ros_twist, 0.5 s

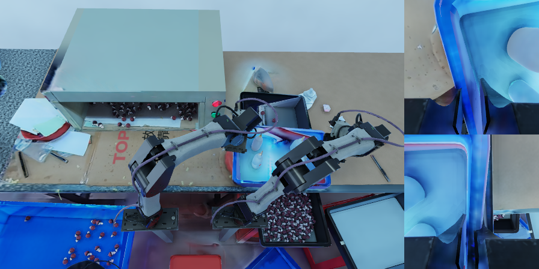R 188 -475 134, 43 8 -90, -17 -97 -16, 9. L 230 -167 133, 37 -30 -88, -29 -94 20, 19. Camera -159 -4 926, 50 -3 -87, -3 -100 2

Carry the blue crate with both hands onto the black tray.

right_twist: {linear: {x: -0.002, y: -0.038, z: -0.010}, angular: {x: 0.01, y: -0.01, z: -0.02}}
right_gripper: {position: 0.000}
left_twist: {linear: {x: 0.001, y: -0.038, z: -0.010}, angular: {x: 0.00, y: -0.01, z: 0.00}}
left_gripper: {position: 0.000}
